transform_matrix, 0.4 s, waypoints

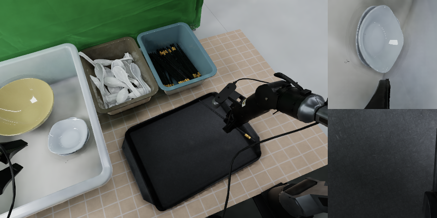R 267 -257 74, 20 12 -97, 44 -90 -2, 5. L 324 322 196, 57 -45 -68, 39 -59 71, 70. Camera 85 38 676, 44 -16 -89, -35 -94 0
right matrix: 0.877 0.436 0.203 0.267 0.420 -0.900 0.117 -0.257 0.234 -0.017 -0.972 0.074; gripper: 0.005
left matrix: 0.722 0.386 0.574 0.324 0.672 -0.587 -0.451 0.322 0.163 0.712 -0.683 0.196; gripper: 0.070

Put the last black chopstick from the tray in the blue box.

right matrix: 0.873 0.436 0.218 0.269 0.423 -0.900 0.109 -0.258 0.244 -0.003 -0.970 0.081; gripper: 0.000
